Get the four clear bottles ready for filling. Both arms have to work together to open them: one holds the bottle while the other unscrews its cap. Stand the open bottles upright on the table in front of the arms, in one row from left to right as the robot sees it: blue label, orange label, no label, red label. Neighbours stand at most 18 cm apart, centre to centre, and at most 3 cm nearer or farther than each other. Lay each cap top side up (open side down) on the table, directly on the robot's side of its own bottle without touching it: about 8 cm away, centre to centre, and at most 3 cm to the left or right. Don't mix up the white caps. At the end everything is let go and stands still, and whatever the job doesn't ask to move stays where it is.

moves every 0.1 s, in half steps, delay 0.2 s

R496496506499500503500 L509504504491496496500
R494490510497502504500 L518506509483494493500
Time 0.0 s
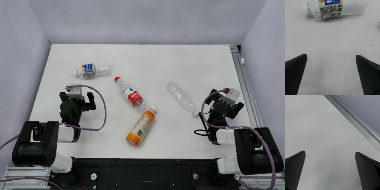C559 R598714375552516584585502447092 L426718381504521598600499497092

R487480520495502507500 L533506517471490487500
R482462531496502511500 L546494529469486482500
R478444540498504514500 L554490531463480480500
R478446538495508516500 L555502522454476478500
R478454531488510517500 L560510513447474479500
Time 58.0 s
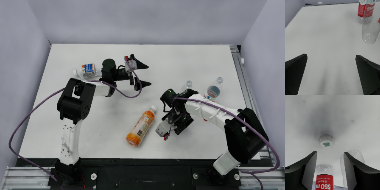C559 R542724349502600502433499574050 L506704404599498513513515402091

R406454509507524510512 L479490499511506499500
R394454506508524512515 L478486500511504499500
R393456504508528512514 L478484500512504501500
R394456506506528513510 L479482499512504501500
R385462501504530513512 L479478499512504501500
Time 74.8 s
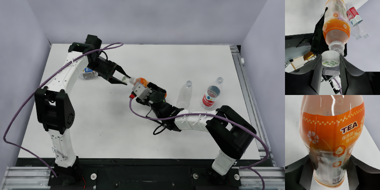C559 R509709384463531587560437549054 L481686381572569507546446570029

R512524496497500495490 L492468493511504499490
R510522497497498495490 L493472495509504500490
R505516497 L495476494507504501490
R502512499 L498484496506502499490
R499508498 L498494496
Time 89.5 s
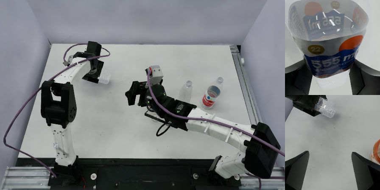C559 R492680364447535577583540539076 L440717410472583548532461586059

R482480509471488510495 L498426465527540549490
R485480505471488510500 L498426465526538547490
R487480502470488508495 L499426467526538547490
R491482500470488508500 L502428468526538547490
R493482499468488507495 L504432467527538549490
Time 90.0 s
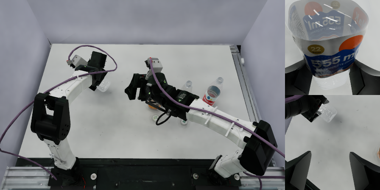C559 R491677365441544568579548538070 L441711398466571562561467572059

R495482498468490507500 L505434466527536549490
R496482496468490507495 L505436466526536547490
R498482492469488504500 L508436467526534547490
R499482489469488504494 L508438467526534547490
R501480488469488504500 L512440465526534547490
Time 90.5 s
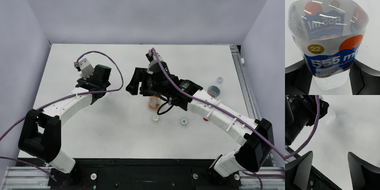C559 R492674365437553557577554534063 L444707387467557575584481551059

R502482486467488505494 L514444464526534547490
R501482484467488505500 L516444465527532545490
R500482482467488505495 L519446466527532545490
R500482482467488505500 L523448466526532543490
R501482479468488503500 L525450465526532543490
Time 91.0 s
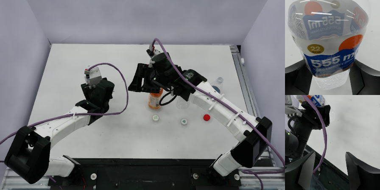C559 R493670362434561544574560530055 L448703377473542587596503528059

R501482479468488503500 L525452465526530543490
R500484478468488503500 L525454465526530543490
R502486477466488503500 L527456464526530543490
R503488479468490503500 L528456466525530541490
R503488479469490504500 L530456465527530540490
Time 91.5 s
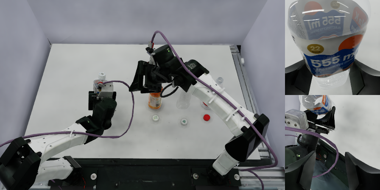C559 R494667358432567530573563525054 L453702367486528595596528506059

R500488478470490504500 L530456467526530539490
R498488479471490505500 L530458470525528537490
R496490487478492504500 L522458482520520526490
R495492489480494505500 L521458488520518522490
R495494494482494504500 L517460489519516520490
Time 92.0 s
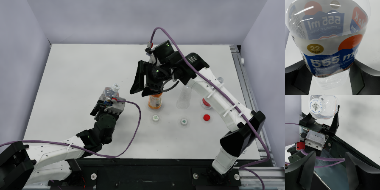C559 R495666354431570516572566520054 L459701359501518598585551490059

R494492496483494506500 L518466487516518519490
R493492499485496505500 L517470489514514515490
R494494501487496506500 L519466493513514513490
R492494502489496505500 L521468492513516513490
R492494502489496505500 L520472490512518516490
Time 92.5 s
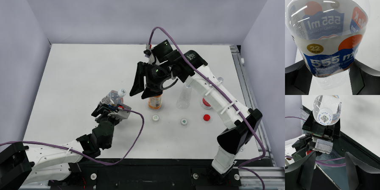C559 R494666352431572510572567517054 L462699357508513599576563485059

R490494503489496505500 L521472489512518514490
R491494504491498504500 L520474495511514508490
R492492506494498505500 L517474498510512502490
R492492506495498507500 L514478502508508498490
R492490506495498507500 L513482500507508496490
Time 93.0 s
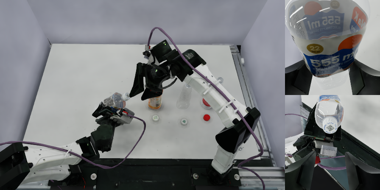C559 R494667351431572507572567516054 L463697355512511599569571484059

R492490506495498507500 L514480502506508495490
R493492508496500506500 L514482502506508495490
R496496506 L513484500504506496490
L509488500503504496490
L506492499
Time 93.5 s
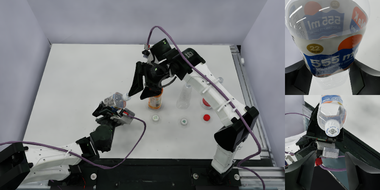C559 R493666352429571505570569516054 L464696355514509599568571484059

L503494501
L503496501
hold
hold
hold
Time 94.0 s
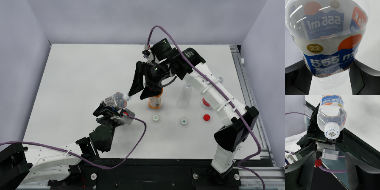C559 R493665352429570505570570515054 L464695355515509598569571483059

hold
hold
hold
hold
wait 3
L501496502
